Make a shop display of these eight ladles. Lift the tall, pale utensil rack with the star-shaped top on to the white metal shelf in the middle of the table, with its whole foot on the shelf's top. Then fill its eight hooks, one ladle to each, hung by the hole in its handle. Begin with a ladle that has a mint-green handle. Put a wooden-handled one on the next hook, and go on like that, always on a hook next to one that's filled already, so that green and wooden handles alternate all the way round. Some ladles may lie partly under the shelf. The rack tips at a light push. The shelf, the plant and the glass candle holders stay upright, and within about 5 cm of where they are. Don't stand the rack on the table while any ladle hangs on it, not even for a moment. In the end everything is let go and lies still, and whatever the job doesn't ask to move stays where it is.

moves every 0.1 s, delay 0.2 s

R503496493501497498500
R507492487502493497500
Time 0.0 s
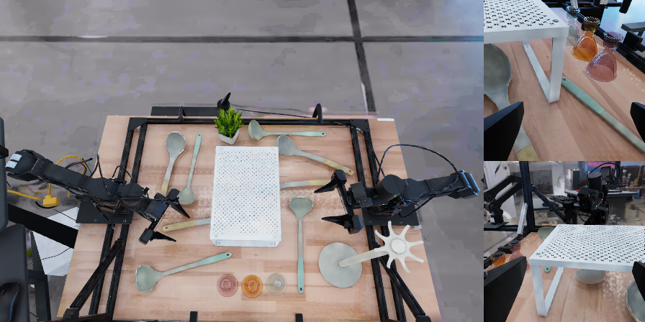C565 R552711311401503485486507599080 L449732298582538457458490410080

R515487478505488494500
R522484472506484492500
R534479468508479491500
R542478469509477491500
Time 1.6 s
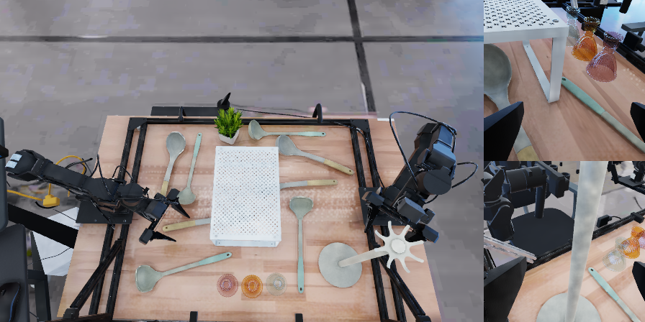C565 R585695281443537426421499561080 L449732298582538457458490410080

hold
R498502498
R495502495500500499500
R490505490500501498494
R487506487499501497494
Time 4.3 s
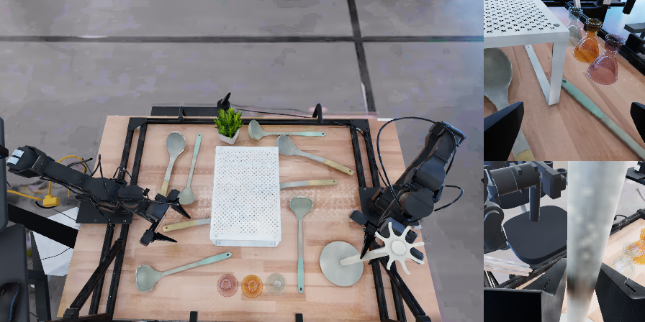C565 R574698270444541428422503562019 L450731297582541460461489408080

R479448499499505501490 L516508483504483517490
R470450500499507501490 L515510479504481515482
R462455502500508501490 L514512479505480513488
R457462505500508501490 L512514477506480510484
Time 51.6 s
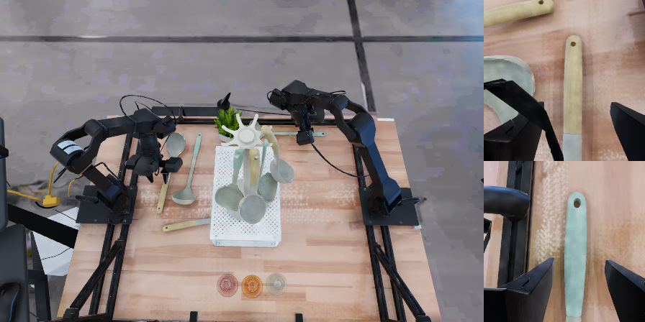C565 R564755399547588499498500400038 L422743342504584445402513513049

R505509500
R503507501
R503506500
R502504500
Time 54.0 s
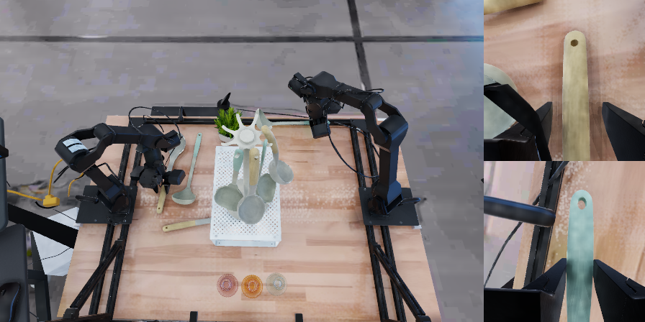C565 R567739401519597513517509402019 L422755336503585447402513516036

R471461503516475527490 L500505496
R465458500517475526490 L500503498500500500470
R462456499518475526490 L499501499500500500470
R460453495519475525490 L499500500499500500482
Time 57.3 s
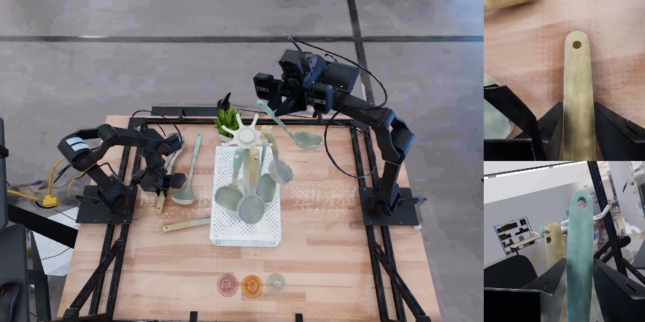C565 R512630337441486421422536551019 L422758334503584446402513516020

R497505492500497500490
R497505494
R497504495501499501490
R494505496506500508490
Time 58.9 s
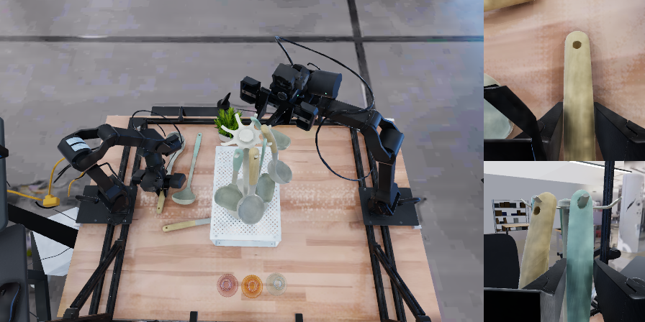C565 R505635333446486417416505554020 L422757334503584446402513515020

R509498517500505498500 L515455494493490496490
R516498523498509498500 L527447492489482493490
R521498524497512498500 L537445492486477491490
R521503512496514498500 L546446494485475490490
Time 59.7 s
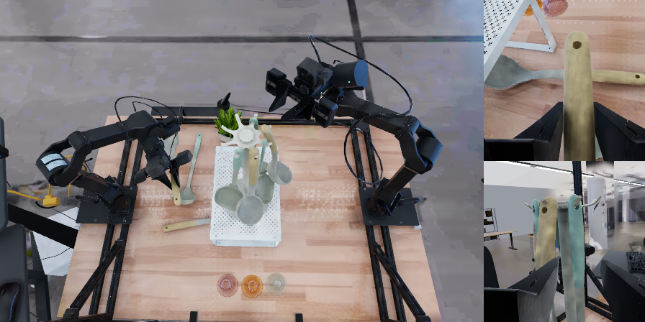C565 R515636341430484431429512569031 L442725330539566436408526471020

R523517485500520495506 L542442503479483491490
R527521483502522493508 L536442507478486492490
R529524483504523492505 L532442509478488494490
R535527484506524489508 L527444512479491495490
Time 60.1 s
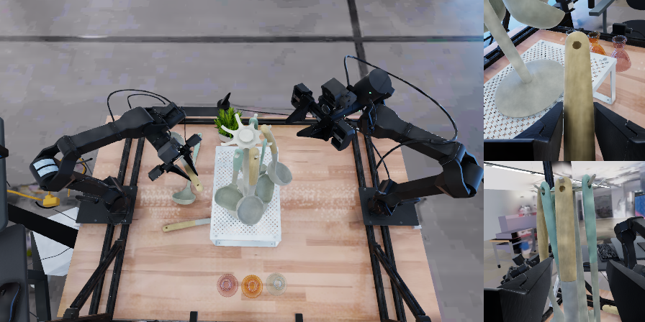C565 R525642335412487454452517586041 L463701331566540436426523437020

R540529485508524487505 L523444513480493496490
R547531489509523486500 L519447514481497498490
R552532493509522486500 L516449514482498499490
R547529499508517487500 L514452513484500500490
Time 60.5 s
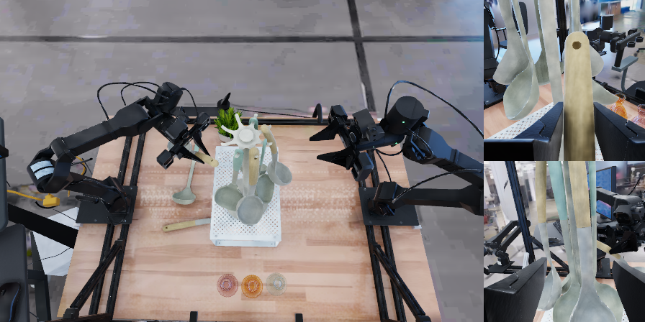C565 R540653327401505484485514598049 L474679336576517437436506424020

R541524503507513488500 L512454512485502501490
R531515502506507493500 L511456512486503502490
R522512504504506495500 L509457511487503503490
R513507502502503497500 L508458511488502504490
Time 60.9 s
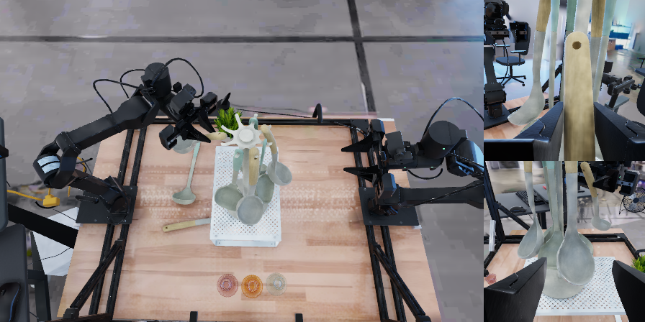C565 R559662326402521507508504600049 L480660341576502435435489425020

R507505502502502497500 L507459510489503504490
R503502501 L507460509489503503490
L506461507489503503490
L505468502492505502490
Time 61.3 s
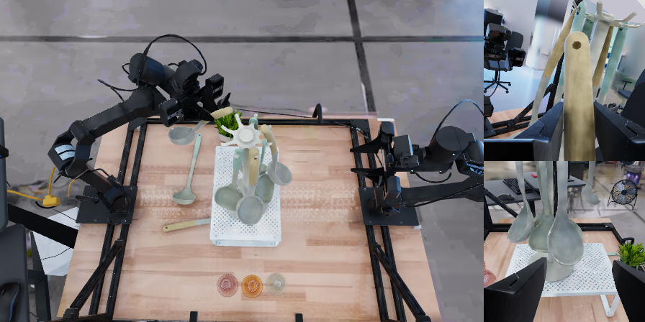C565 R564665327404525511512500599049 L483643346573495432433473430020

L504474497494506500490
L506485491498506498490
L508492487501506496490
L507498489501505496490
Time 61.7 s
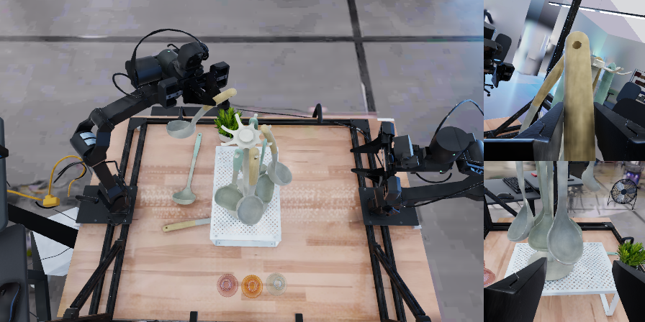C565 R564665327404525512512500599049 L485631346569490428430465438020

L504500494501503498490
L501499497
hold
hold
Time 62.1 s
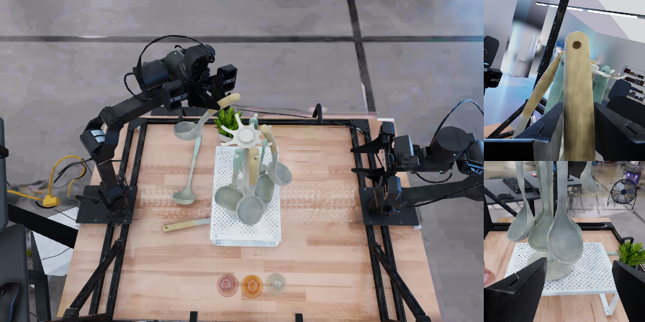C565 R564665327404525512512500599049 L488630343564488424425469442020

hold
hold
L498499494501501499490
L497499488503502497490
L499501487503502497490
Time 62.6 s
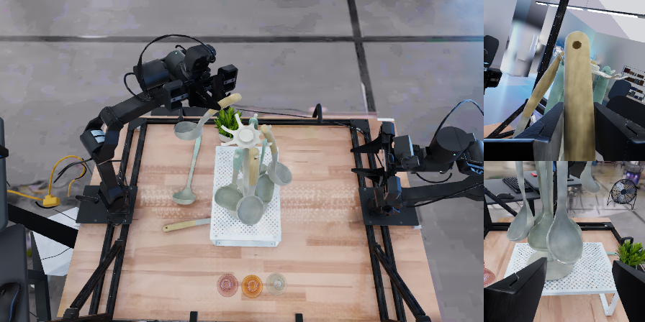C565 R564665327404525512512500599049 L488630343564488424425469442020

L502504491501502498490
L502503497
hold
hold
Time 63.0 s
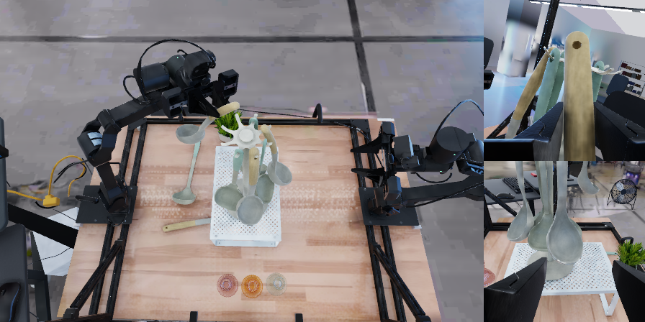C565 R564665327404525512512500599049 L488631338561488422422473443020

hold
hold
L502501500
L502502499501500499490
L503503498502501498490
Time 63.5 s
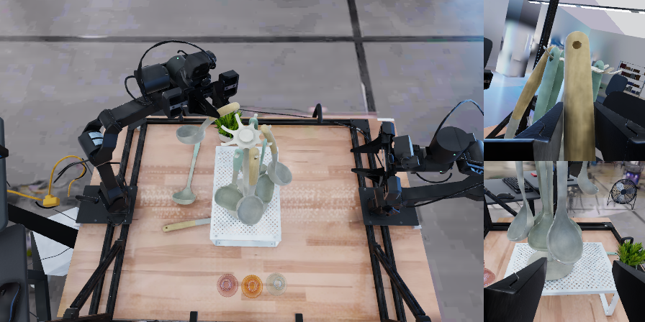C565 R564665327404525512512500599049 L488631338561488422422473443020

L503504496502501498490
L503504494502502498490
L504506495
L506505496506501492490
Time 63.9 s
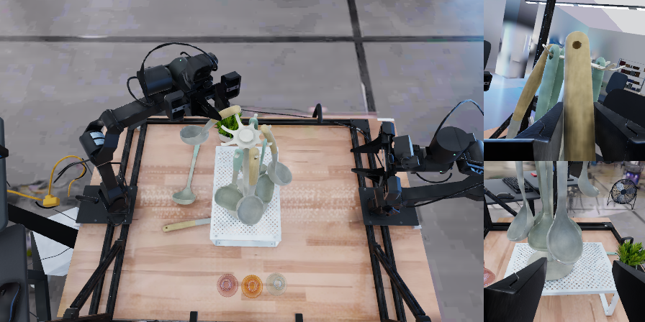C565 R564665327404525512512500599049 L489632337560488421421476443020

L509506497511500484490
L509505496507498483490
L508505495501498486490
L504502497499498493490
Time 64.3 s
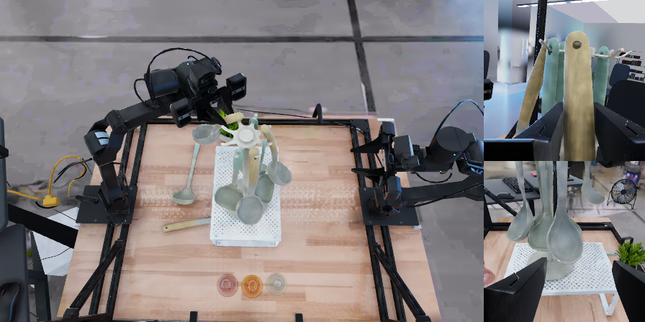C565 R564665327404525512512500599049 L492635335558487419418492443020

hold
hold
hold
hold
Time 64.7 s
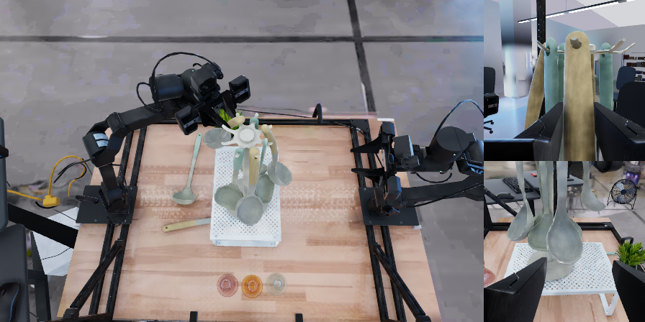C565 R564665327404525512512500599049 L493635334558482421419500441020

hold
hold
L500501500500500500514
L500500500500500500512
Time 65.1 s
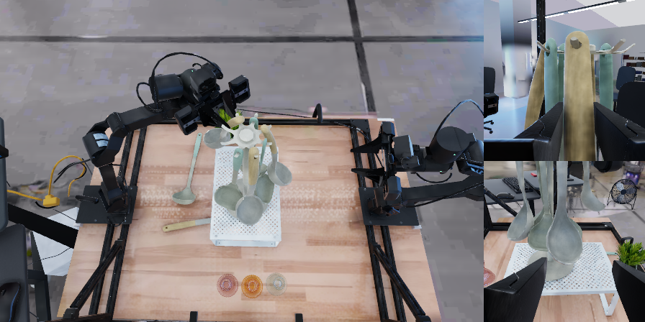C565 R564665327404525512512500599049 L493635334558482421419500441020

L500500500500500500510
hold
hold
hold
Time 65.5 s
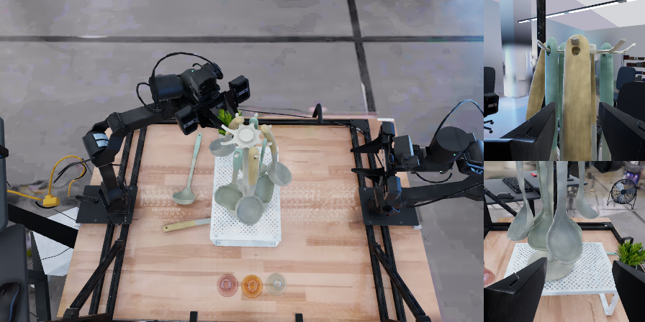C565 R564665327404525512512500599049 L493636334558482421419499441031

L496500508500498501500
L492499517499496503500
L488504532495491508500
L487509542491487511500
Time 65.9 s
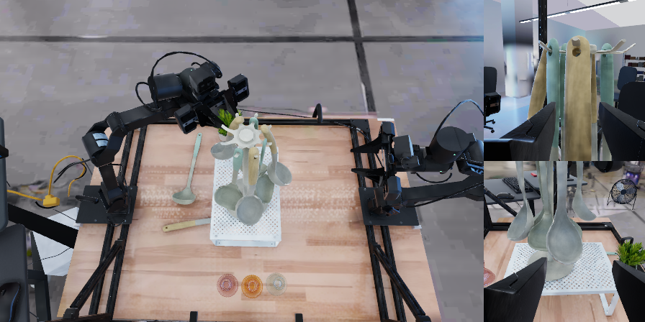C565 R564665327404525512512500599049 L493635335559482421420499440031

L492523548484482516500
L498535549478480519500
L499542546476478520500
L498543542476478520500
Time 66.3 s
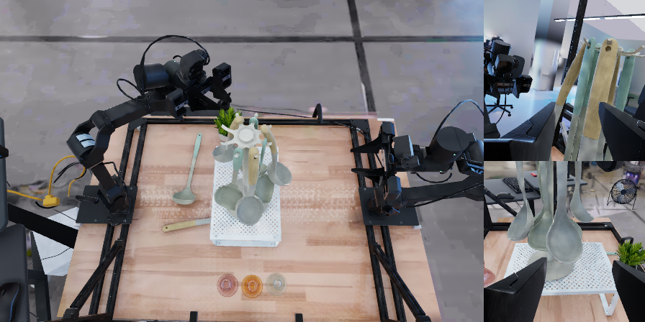C565 R564665327404525512512500599049 L488641353577483438436475427031

L496544537478476520505
L494548536479475521505
L491552534480474523506
L489555532480474525500
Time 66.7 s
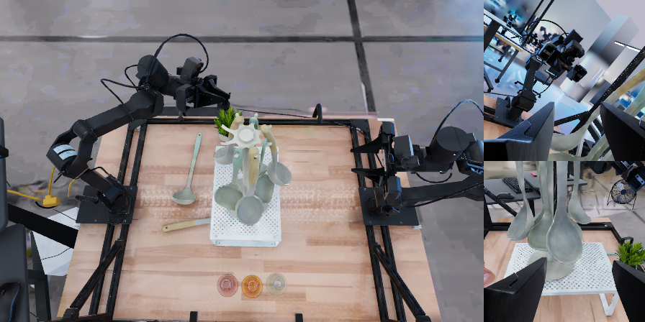C565 R564665327404525512512500599049 L487656368594491466467440427033

L485558529482474527505
L483559526484475528500
L479558522487477529506
L477556519489479530500
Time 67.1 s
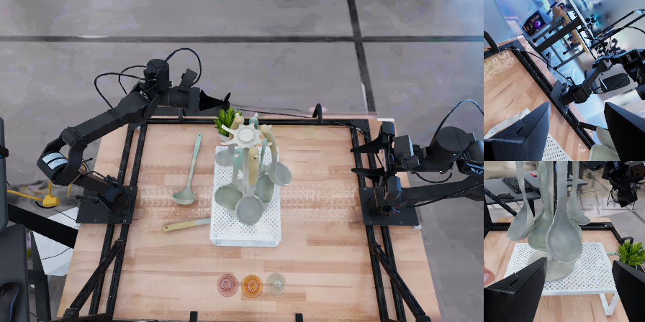C565 R564665327404525512512500599049 L482681381597526504523419446040

L475557512492481530506
L473558509493482531500
L470560501496485531500
L468560495498487531500
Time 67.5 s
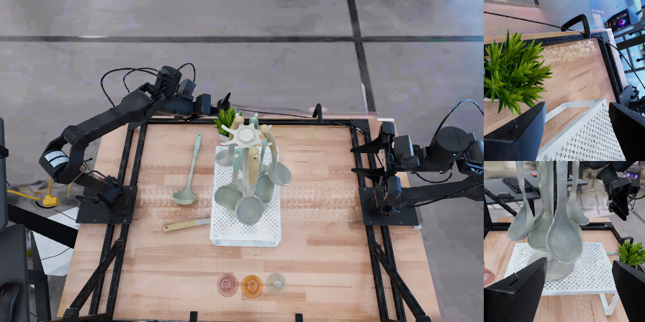C565 R564665327404525512512500599049 L472704387573564523568433468047

L466560490500489530500
L465558488501490529500
L468549490502492525500
L473541492502493521500
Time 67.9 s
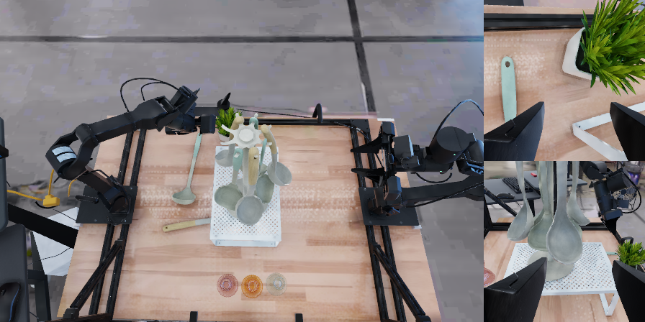C565 R564665327404525512512500599049 L459727384536588531593468482048

L481529494502495514500
L486521495501497510500
L492512498500498506500
L495507499500499504500
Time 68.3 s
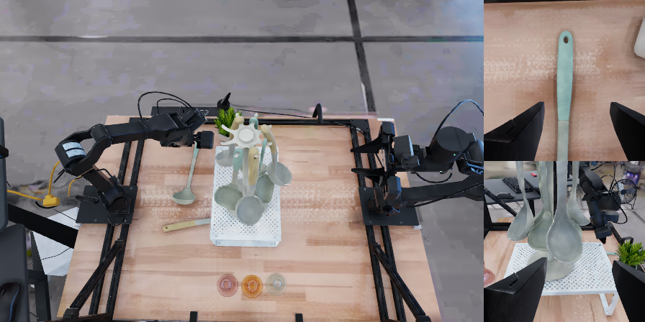C565 R564665327404525512512500599049 L450742381510593535599493490048

L497503500
hold
hold
hold
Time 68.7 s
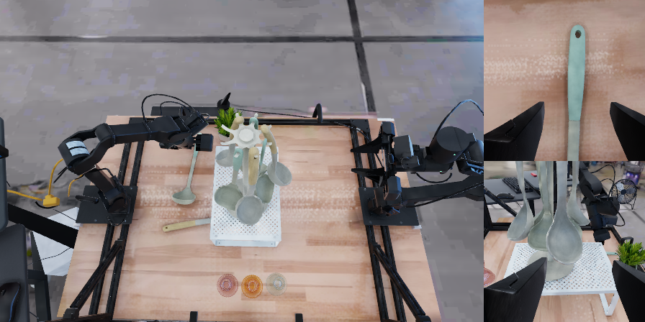C565 R564665327404525512512500599049 L448744381505593536600498491048

L500506503
L500513507
L500521510501500500500
L500526512
L500523510
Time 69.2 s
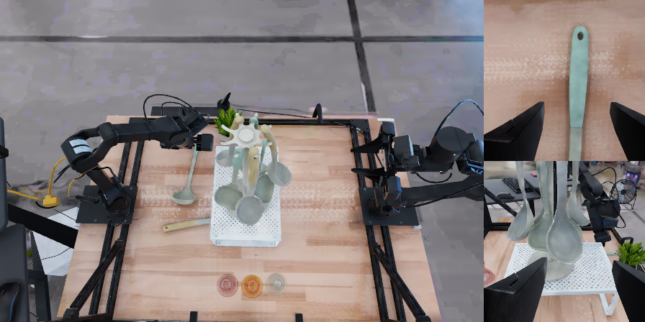C565 R564665327404525512512500599049 L448747383505593536600498491048

L501518508
L501513506
L501511504
L500508503
